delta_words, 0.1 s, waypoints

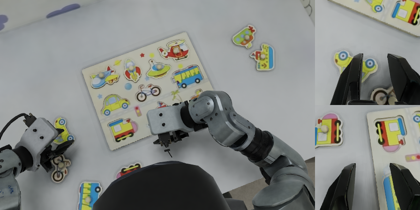R -5 655 99, -66 72 -19, -24 4 97, 39. L -214 657 87, 49 73 47, 70 -2 -71, 30. Camera 712, 0 97 24, 100 0 0

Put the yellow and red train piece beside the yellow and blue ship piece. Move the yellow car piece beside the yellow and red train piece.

R left 40 near 78 tipaway 2 ccw 22 open 1 L left 35 away 6 tipaway 1 ccw 3 open 10
